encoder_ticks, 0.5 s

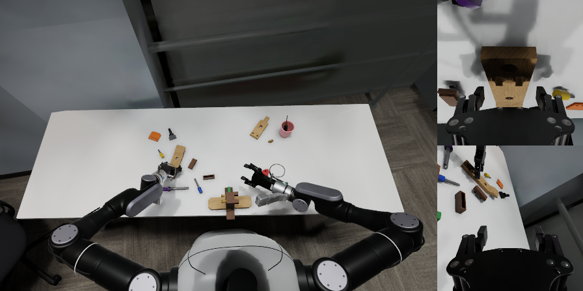R joints 73 68 -116 -113 4 -14 -22, 401 -81 156, 55 82 -18, 55 -19 81, 58. L joints -82 64 116 -101 86 -16 -19, 498 262 29, 61 -22 -76, 33 94 -1, 65. Camera 59 29 1159, 43 0 -90, -5 -100 -2
2878,2818,730,763,2090,1888,1797,58,1119,2782,3364,899,3024,1864,1834,65

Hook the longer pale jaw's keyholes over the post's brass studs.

2878,2819,730,763,2090,1888,1797,59,1132,2759,3366,922,3021,1871,1833,26
